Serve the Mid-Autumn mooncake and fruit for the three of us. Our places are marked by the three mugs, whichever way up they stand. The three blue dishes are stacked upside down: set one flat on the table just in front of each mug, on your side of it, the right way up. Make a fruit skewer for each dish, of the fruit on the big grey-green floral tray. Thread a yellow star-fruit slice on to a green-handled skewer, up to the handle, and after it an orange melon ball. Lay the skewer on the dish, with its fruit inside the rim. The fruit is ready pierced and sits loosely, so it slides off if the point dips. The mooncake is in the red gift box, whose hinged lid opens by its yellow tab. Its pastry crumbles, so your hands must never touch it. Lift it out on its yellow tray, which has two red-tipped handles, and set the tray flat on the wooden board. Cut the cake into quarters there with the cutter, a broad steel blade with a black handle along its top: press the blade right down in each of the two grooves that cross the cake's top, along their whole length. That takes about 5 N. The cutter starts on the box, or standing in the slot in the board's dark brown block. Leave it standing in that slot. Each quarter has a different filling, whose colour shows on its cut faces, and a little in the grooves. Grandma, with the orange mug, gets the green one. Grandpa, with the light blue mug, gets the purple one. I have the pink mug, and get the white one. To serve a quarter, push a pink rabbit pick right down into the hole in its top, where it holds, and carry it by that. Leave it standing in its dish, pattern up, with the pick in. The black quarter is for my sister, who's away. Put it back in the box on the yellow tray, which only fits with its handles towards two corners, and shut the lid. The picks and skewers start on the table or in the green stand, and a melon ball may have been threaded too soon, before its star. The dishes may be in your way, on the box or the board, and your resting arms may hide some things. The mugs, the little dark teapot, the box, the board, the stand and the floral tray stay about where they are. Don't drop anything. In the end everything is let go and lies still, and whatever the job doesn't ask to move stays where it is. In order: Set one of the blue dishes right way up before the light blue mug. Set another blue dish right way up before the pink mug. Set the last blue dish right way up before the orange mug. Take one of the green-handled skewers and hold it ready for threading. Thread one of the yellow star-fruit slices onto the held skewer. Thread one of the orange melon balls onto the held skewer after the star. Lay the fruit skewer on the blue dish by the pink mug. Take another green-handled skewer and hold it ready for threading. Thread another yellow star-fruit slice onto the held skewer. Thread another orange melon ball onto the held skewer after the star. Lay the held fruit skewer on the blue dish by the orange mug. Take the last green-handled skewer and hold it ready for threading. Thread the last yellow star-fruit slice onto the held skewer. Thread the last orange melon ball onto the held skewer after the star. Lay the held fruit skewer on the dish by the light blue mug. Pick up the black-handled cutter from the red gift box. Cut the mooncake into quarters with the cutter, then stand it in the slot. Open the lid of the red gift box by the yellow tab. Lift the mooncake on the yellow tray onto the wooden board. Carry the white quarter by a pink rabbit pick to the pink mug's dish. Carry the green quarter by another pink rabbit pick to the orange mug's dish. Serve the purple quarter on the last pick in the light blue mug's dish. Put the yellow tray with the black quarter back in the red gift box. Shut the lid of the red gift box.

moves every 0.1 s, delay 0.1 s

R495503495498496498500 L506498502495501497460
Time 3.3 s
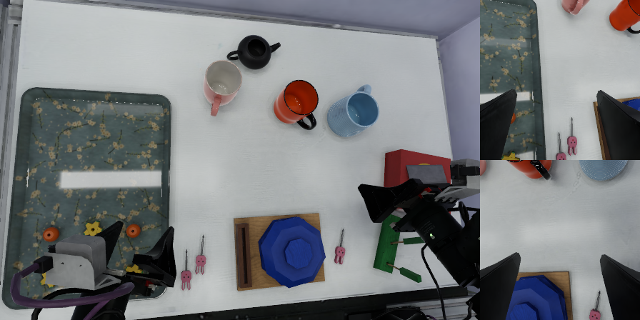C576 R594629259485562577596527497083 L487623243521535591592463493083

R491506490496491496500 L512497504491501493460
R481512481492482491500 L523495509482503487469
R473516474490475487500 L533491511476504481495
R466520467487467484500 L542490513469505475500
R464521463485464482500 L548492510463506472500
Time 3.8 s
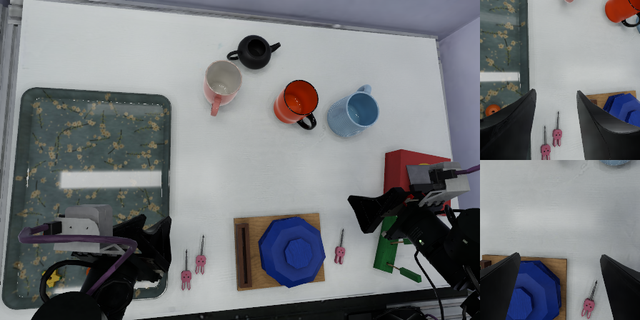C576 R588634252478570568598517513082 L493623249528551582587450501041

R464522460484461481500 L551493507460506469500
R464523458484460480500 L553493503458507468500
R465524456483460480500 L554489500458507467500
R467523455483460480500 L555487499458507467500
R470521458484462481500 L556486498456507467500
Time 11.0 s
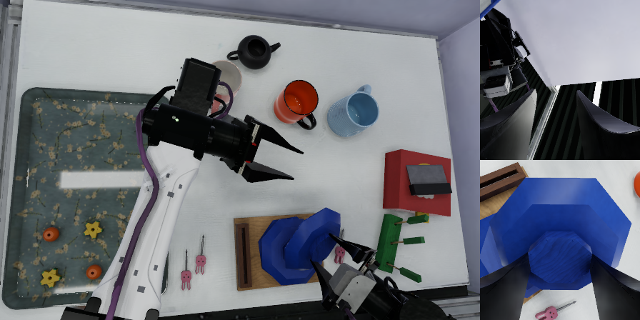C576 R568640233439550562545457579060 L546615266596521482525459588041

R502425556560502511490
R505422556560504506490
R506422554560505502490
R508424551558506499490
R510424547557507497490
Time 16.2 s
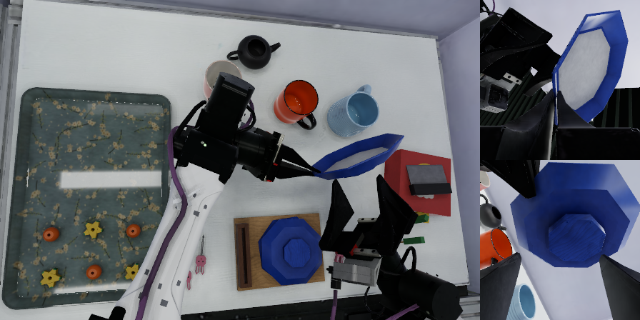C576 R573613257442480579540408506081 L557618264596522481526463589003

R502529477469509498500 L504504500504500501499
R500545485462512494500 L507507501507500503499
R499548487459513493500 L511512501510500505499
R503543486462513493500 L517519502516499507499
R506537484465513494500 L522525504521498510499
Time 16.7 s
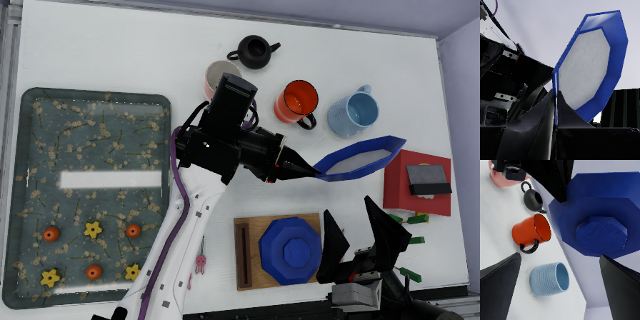C576 R569621249447512584539415537081 L559619263595525483527456585003

R507536483467512494500 L526531507525498512499
R505535482468511494500 L528534509529497513499
R505532483472510494500 L534541513536496515499
R506528483476509495500 L539550516542495517499
R507518487484507497500 L543556518546495519499
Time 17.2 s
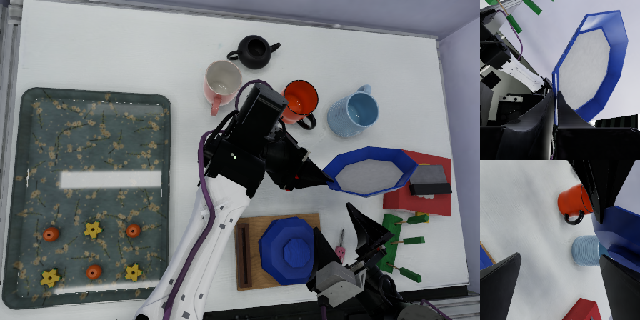C576 R568631244457544579539430560081 L570628262590542494535434566003

R507510492491505498500 L543561520549494521499
R506503495496503499500 L541565523549493521499
R503498498 L539569526549491522499
R502496499 L535569530545491520499
R501495500 L531567532543491518499
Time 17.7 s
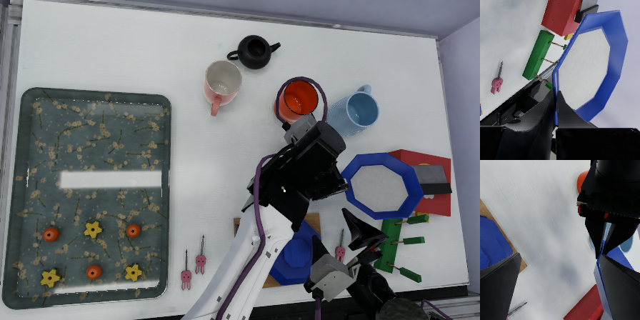C576 R570635242461552576539435565081 L587643261580556522552418524003

R500494500 L522561533534491514499
R500495500 L513556533527491511499
R499500498496502500500 L506545531518492507499
R499505495492503499500 L502538527512493504499
R497510492487503499500 L501533523508494502499
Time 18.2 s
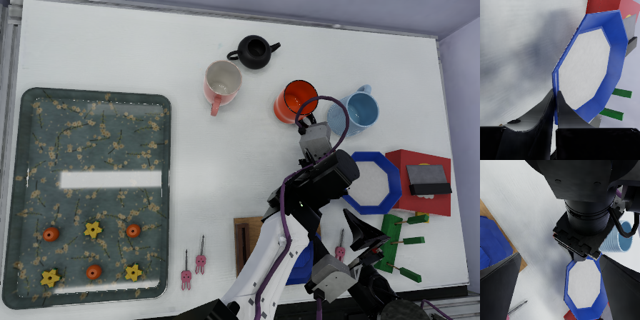C576 R570633242462553576541436565081 L593659267571558540562422503003

R497516489484503498500 L500532519505495501499
R497524484477504497500 L500533517504496501499
R495529479472505497500 L499534515503496501499
R496526482476503498500 L499529513503496502499
R501522485483502498500 L499524511502496502499
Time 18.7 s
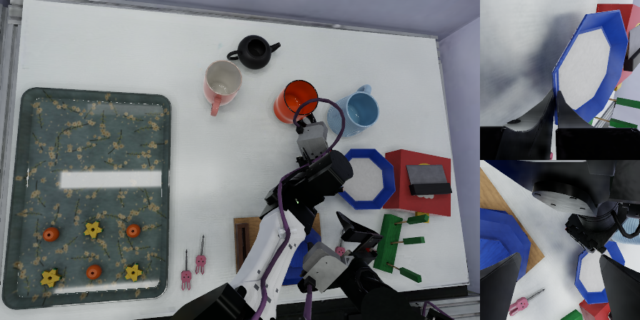C576 R567637239468569565544450575081 L593665268571556542562421501003

R505515488490500499500 L498519511502496501499
R503509492494499500500 L498517511502496501499
R501506495496499500500 L498517511502496501499
R500505496497499500500 L498518510502496502499
R501505497 L497518509501496502499
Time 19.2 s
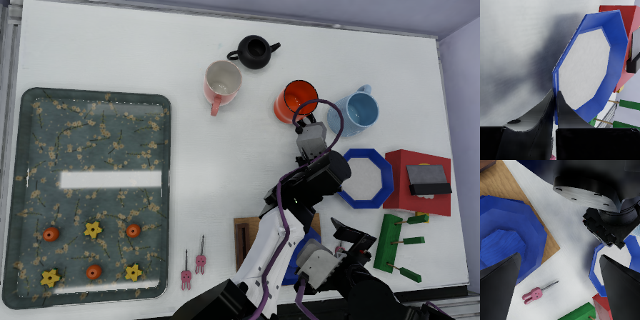C576 R567640236469574560544455578081 L594666269571556543561421500003

R501503499 L497513507501497502499
R501503500 L498505505
R502502500 L499498504
R502502501 L500496502
R502502501 L500497501
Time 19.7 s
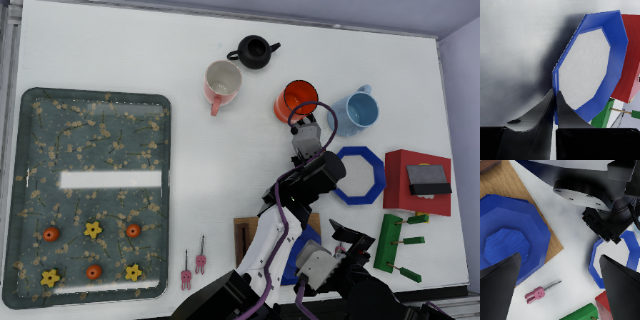C576 R567640235468574559544456579081 L593670271569557545563422502003

R502502501 L500497500
R502502500 L500498499
R501502500 L500498499
L501498499
L500498499
L500498499
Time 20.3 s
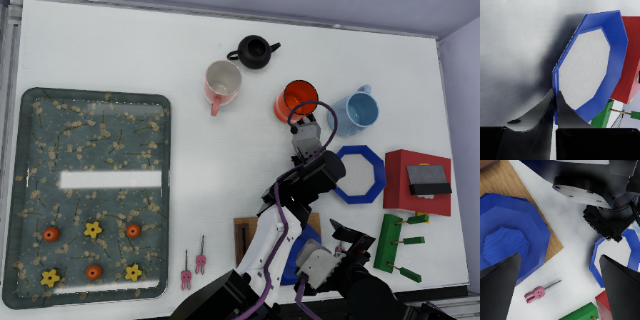C576 R568641235469575559544456579081 L593670271569557546563422501003

L500498499
L500498499
L500498499
L500498499
L500498499
hold
L500498499
L501500498
L501502498499501499499
L501503498
L501502498
L501503498
L501503499
L501503499
L501503499
L501502499
L501502499
L501502500
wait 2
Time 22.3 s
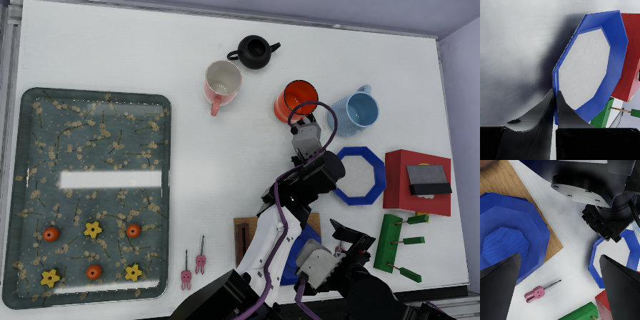C576 R568641235469575559544456579081 L593670271570556545562422501003

L500502500
L500503500
L500503499
L500503499
L500503499
L500503500
L500502500
L500502500
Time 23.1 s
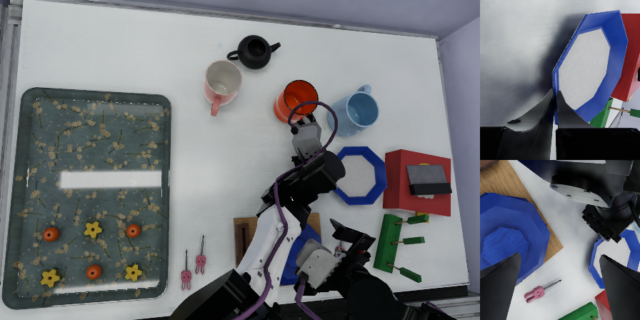C576 R568641235469575559544456579081 L593670271570556545562422501003

hold
hold
hold
hold
L500500500500500500539
L500500500500500500539
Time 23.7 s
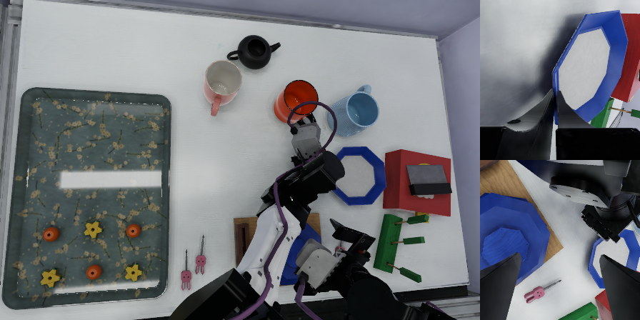C576 R568641235469575559544456579081 L593671271570556545562422501008

L500500500500500500532
hold
L499502499
L499502499
L499502499
L499502499
L499502500
L492496496
L485491491
L469479496
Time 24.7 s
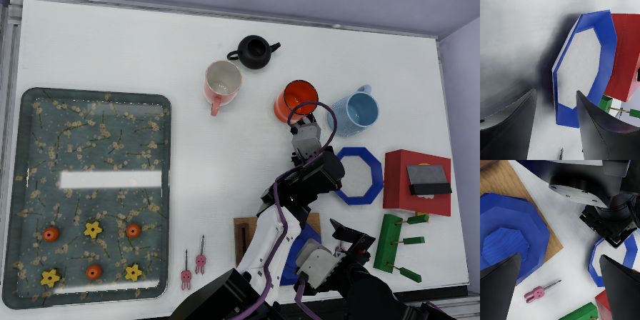C576 R568641235469575559544456579081 L593671270570555545561421501040

L456468501
L442451506505499502500
L434437506511499502500
L432429492519500503500
L435426481525501503500
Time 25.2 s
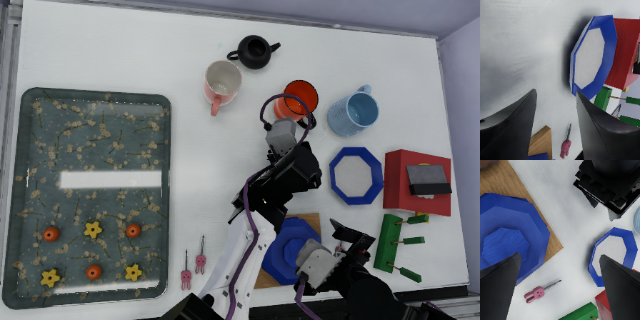C576 R568641235469575559544456579081 L571658271567556550563422502040

R500501499498500500500 L436430474528501504500
R499503498496501500500 L436433476530499505500
R498505495493501500500 L436434480531498506500
R497506493490502500500 L433436483532496506500
R495511486480505500500 L435441484530496507500
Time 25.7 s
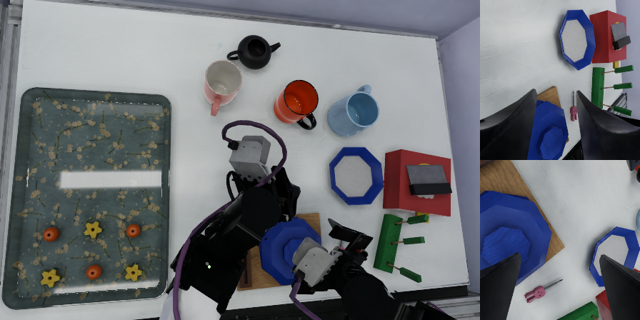C576 R568643235471577557543457580081 L547632259565539565565427478040

R492515481472507501500 L438450482527496508500
R492521475464509500500 L451464485521497508500
R494525469460510499500 L461478487515498508500
R496521468464509500500 L477495491508500508500
R498516469469508500500 L488505494503501507500
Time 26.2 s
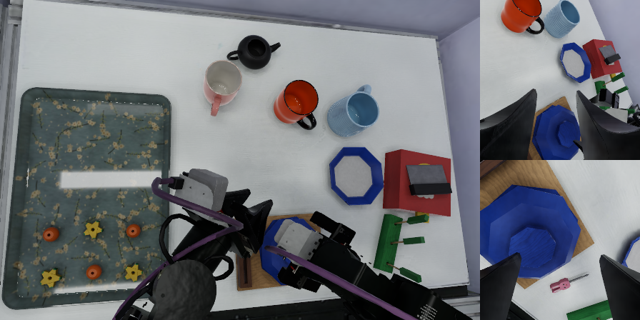C576 R564652231478593530549483585081 L529614254560520577569438463040

R500507475478505501500 L496510496500502505500
R500499482486504502500 L498509496499501504500
R500495488491503502500 L498507497500501503500
R500494491494502502500 L497506497500501503500
R500494493495502502500 L498504498
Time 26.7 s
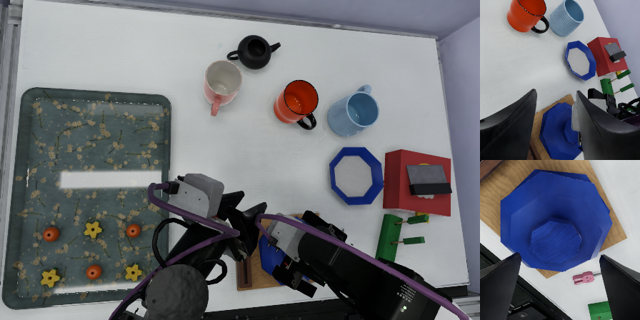C576 R564655226480596517552496585081 L528616254560522577570440462040

R500494494495502502500 L498501498
R500494495496502501500 L499498499
R500496496497501501500 L499497499
R500498497 L499497500
R501500498
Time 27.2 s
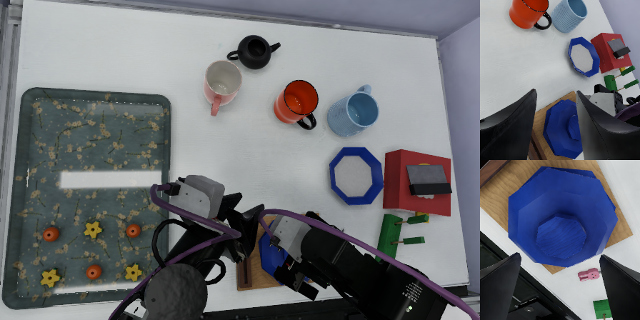C576 R564653225479597513553500585081 L528616253560523576571441462040

hold
hold
hold
R501505502501505500500
R502510502501510500500
R503521503502516500500
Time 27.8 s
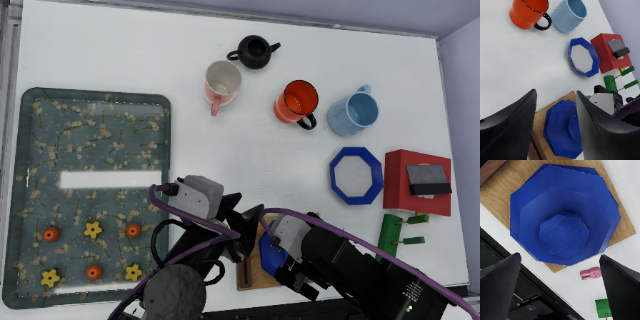C576 R564653224479597513556501583081 L528616253560523576571441462040

R505531504502520499500
R504533505503517499500
R501529508504512500500
R499520509504507500500
R499514508504504500500
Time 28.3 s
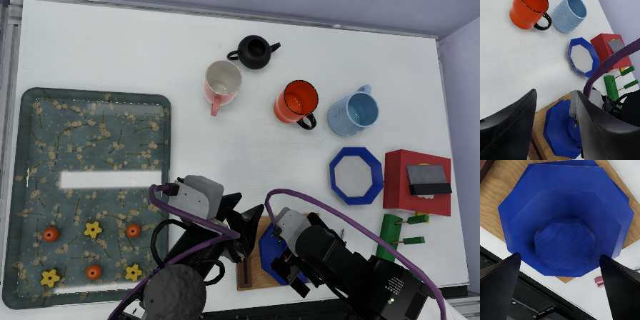C576 R565662223481597515568502573081 L528616253560523576571441462040

R500509507503503499500
R502508506503502499500
R503507504502502498500
R503508504502501498500
R503507503502501498500
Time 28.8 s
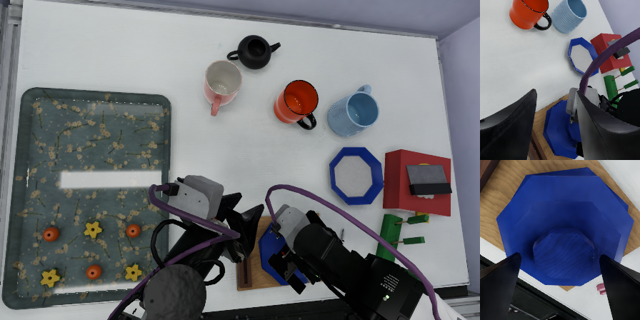C576 R565663225480597517570502572081 L528616253560523576571441462040

R502505502
R501502501
hold
hold
hold
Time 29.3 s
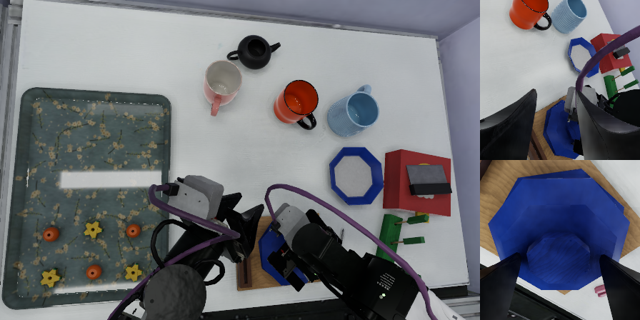C576 R565664226482597519570500571081 L528616253560523576571441462040

hold
hold
R500500499499500500460
R500500499499500500460
R500500499499500500460
R500500499499499500460
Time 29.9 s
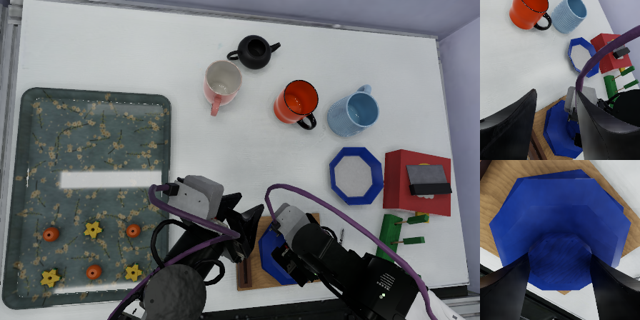C576 R565664226482597519570500571060 L528616253560523576571441462040

R500500499499499500460
R500500499499500500460
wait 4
R501489498
R501478498
R504464501494507504490
R505451507491515510490
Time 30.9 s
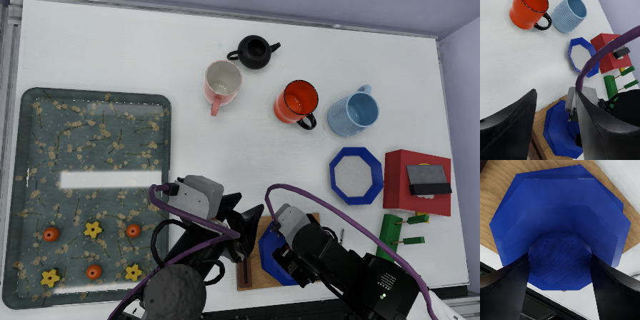C576 R566662225484597517571499571060 L528616253560523576571441462040

R509454512486526517490
R513461511482532521490
R510466510480534527490
R503465513481533531490
R487460524488526540490
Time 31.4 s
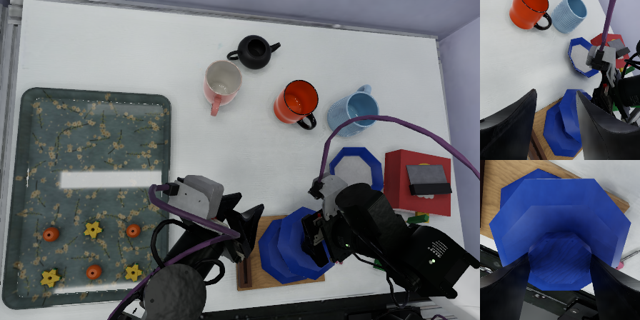C576 R573653234471595508591525534060 L528616253560523576571441462040

R475456533496518547490
R459454542509505551490
R450452546518495552490
R445450548526488550490
R445449549530485548490
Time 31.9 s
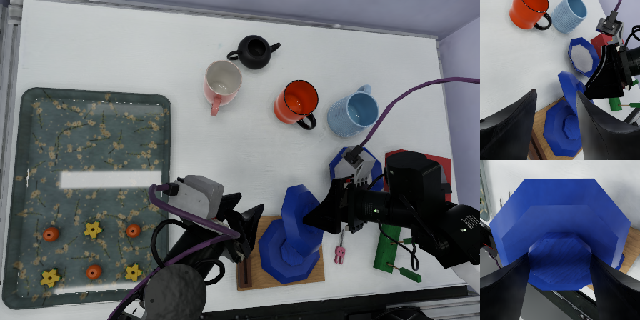C576 R565646248432571517573565521060 L528616253560523576571441462040

R450453546530485544490
R455456543530485540490
R461455538529485537490
R465452535530486535490
R471453529528487531490 L503497499496503500500
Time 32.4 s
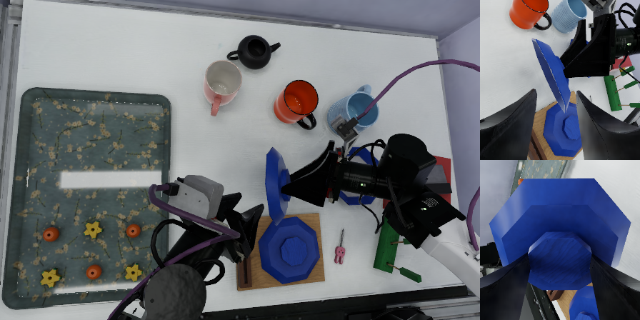C576 R549641264408533522539581544060 L528616253560523576571441462040

R476454523526488527490 L506495499492506500500
R484458513521490520490 L513497503490508500500
R491460506517492514490 L517503504488509500500
R495461502515494510490 L519514506489507501500
R497465500513495507490 L519517507491505501500
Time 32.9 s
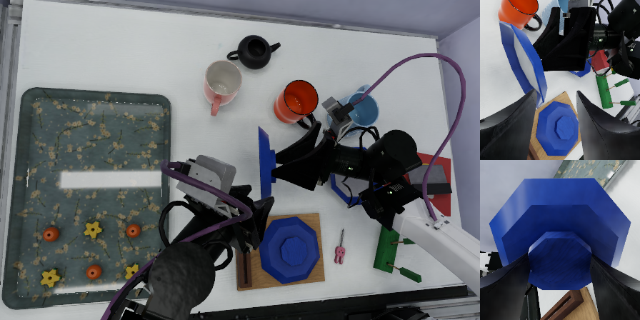C576 R543637270403512519521580556060 L532613257566527570568438461040

R498471500511495506490 L518515508494503501500
R498474500510496505490 L518510509497502500500
R499477500509496504490 L514503506
R500485500506498502490 L509498503
R501491499503499501490 L504494501
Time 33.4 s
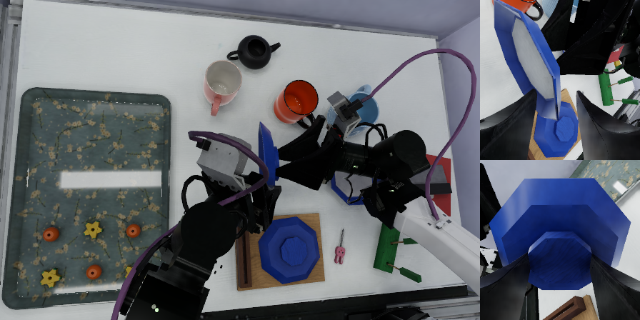C576 R542631270401505515514576563060 L537620261567533567568436464040

R501496500 L503493500
R501497500 L503494499
R501497500 L503495499
R501497500 L502496499
R501497500 L501496500
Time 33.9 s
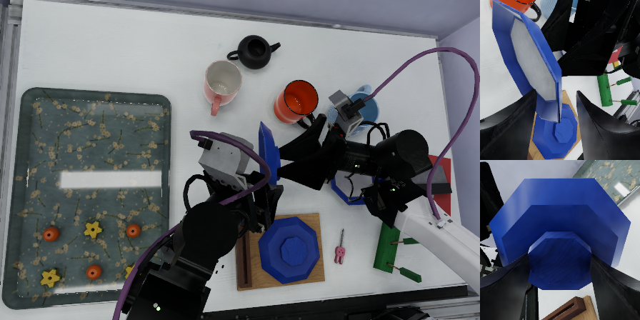C576 R542630270401505515513576564060 L538619261567532567567436463040

R500497500 L500497500
L500498500
hold
hold
R500502501
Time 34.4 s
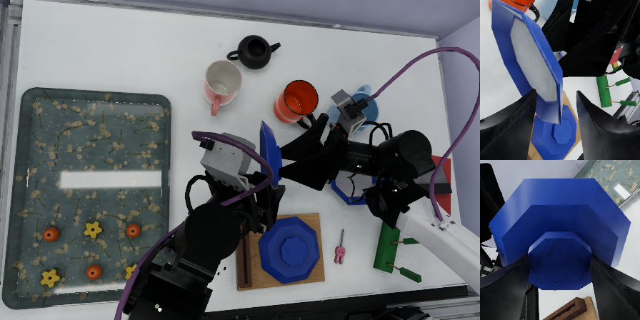C576 R543629270401504515513575565060 L538618261567531567567436463040

R500502501
R500502501
R500502501
hold
hold
hold
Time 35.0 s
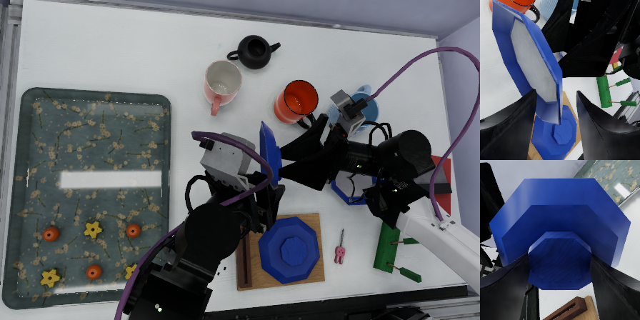C576 R543629270401505515513576564060 L538618261567531567567436463040

L499499499500500500460
L499499499500500500460
L499500500500500500474
L498503501
L498503501
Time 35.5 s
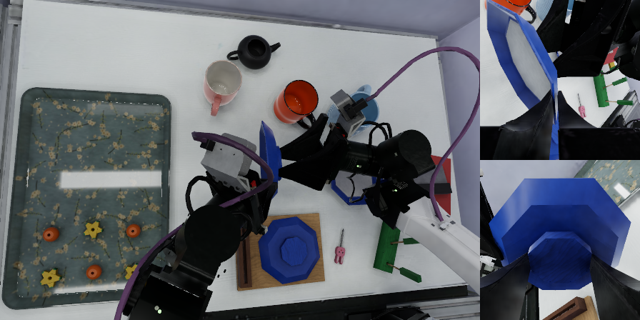C576 R543629270401505515513575564060 L538617260568530567566435462004

L498503501
L498503501
L498503501
L499503500
L499503500
L499503500
L499503500
L499503500
L499503500
L499503500
L499502500
L499502500
L499502500
L499502500
L499502500
L499502500
L499502500
L499502500
L499502500
L499502500
L500502500
L499502500
L499502500
L499502500
L499502500
L500502500
R500501500500500500523 L500502500
R500501500500500500523 L500502500
R500501500500500500521 L499502500
L503495500500501497500
R499501499 L506490500501502494500
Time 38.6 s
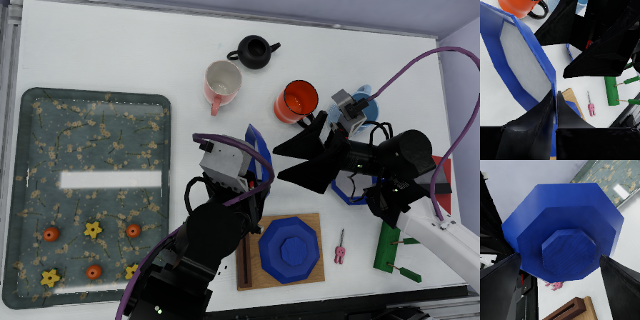C576 R543629270401504515513575565081 L536621260564536568571439464003

R499501499 L507489500502502494500
R499502499 L507489500502502494499
R499501499 L507490500502502494499
R499501499 L505492500501502495499
R509501497 L503496499500501497499
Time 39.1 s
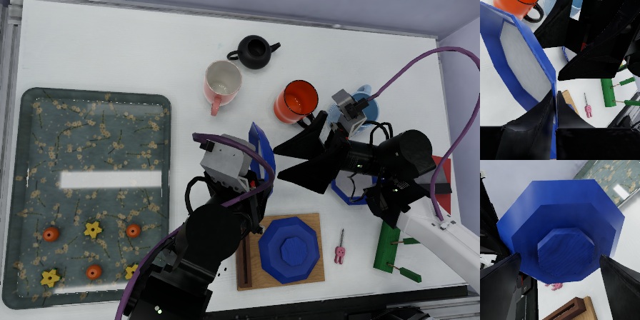C576 R543629270401504515513575565081 L538618261567531568568437462003

R518501494499500499500
R534503489500503494500 L500507500499500506499
R547502482502504490500 L499512501500500513499
R550499474505506484500 L499521503500500525499
R548501470506506480500 L498528506501500535499
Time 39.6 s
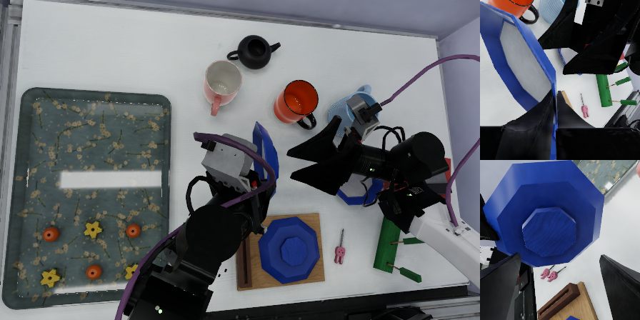C576 R555630269403511523523574564081 L538619261566534567570439462003

R548512466505508474500 L497535507502500545499
R552525465502511469500 L491543507502499552499
R562534462501515463500 L486548506501498557499
R571538458501517458500 L482550505501498559499
R577539455501519455500 L477548505502498560499
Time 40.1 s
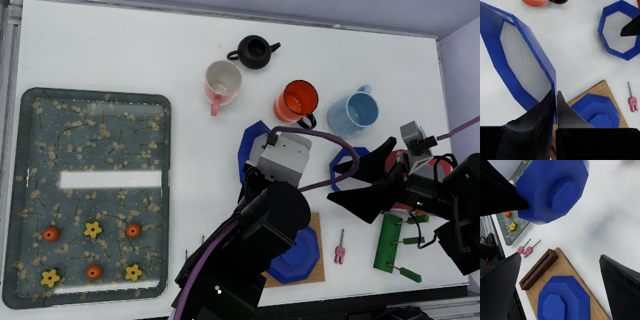C576 R574629260416536540554553566081 L544630263545561565588479458003

R580539453501519454500 L474544505502498561499
R578539455500519456500 L472540505502498562499
R575538458499518458500 L471535505503498562499
R563534466497515465500 L469532503503499561499
R552529472496512471500 L467528501503499561499
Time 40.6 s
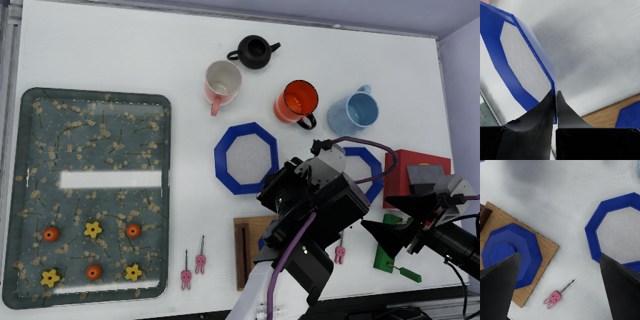C576 R600635246452562562584514552081 L545648266504576565584533456003

R535523481496508480500 L467524502503499558499
R522518487495505487500 L468520503504499555499
R512513491496502492500 L469522504503500545499
R507511493496501495500 L471522506503500537499
R504509493497500497500 L474520507503500527499
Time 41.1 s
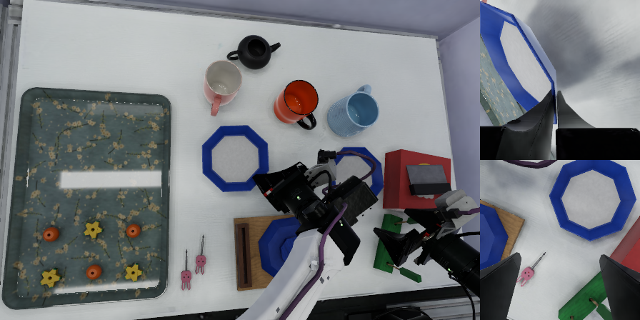C576 R608639243467569564589500545081 L542665267470570565560567456003

R503509494497499498500 L478518509503500521499
R502508494497499499500 L482513507503500516499
R501504496 L483510505503500514499
R500502498 L482505501502501515499
L481502499501500514499
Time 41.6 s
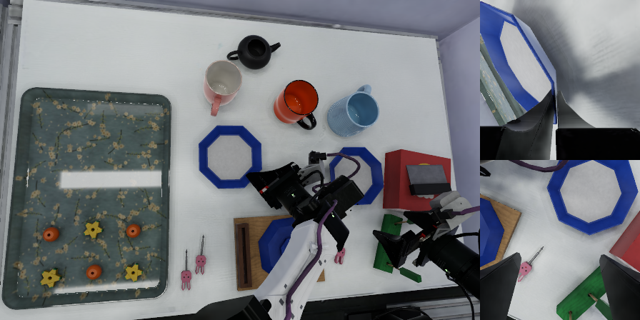C576 R609641242468571562589500546081 L542671270467566567555571457003

L481501498500500514499
L481501497499500514499
L481501497499500514499
L481501496499500514499
L482501496499500513499
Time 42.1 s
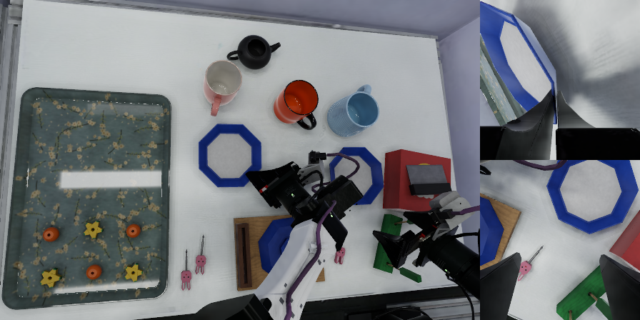C576 R609641242468572562589500546081 L541672270465564568553573458003

L485500496498500511499
L488498497498500508499
L493497498499500505499
L496496499
L499496500
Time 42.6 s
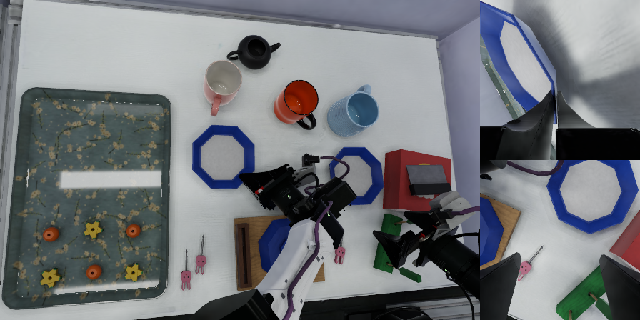C576 R609641242468572562589500546081 L537672269459562567546577456003

L500497501
L501497501
L501497501
L501498501
L501498501501500499538
L501498501501500499539
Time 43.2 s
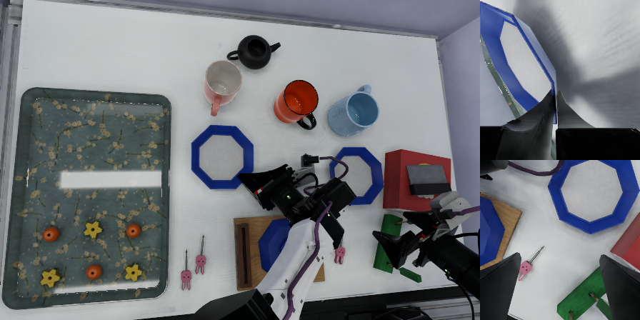C576 R609641242468571562589500546081 L537672269459561567545578456008

L502498501500500498532
L503500500
L503501500499500497500
L503501500499500497500
L503501500499500497500
L503501500499500497500
L503501500499500497500
R497500499499499499500 L507495493499500497500
R493502497498499498500 L510489486499500497500
R490503496497498497500 L514470480499500497500
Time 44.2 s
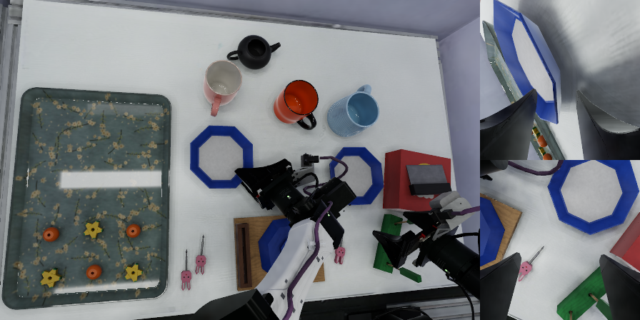C576 R608641242467571562589500546081 L536671269458561567544579457040

R488504496496498497500 L514452477499500497500
R490505496495499496500 L516437479497508487500
R491506496495500496500 L513431483494515478500
R488506495494500495500 L509435488490522470500
R485506493493499495500 L513444494489527466500
